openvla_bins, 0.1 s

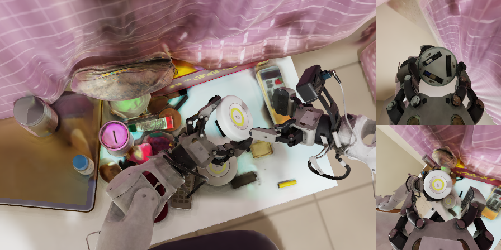R 138 -21 1048, -90 -25 36, 43 -56 70, 115. L 90 -13 1080, 78 -62 0, -61 -76 -24, 88. Camera 1288, 0 -21 -98

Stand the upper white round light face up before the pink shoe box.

123 128 131 131 130 129 247 128 128 128 128 128 128 103
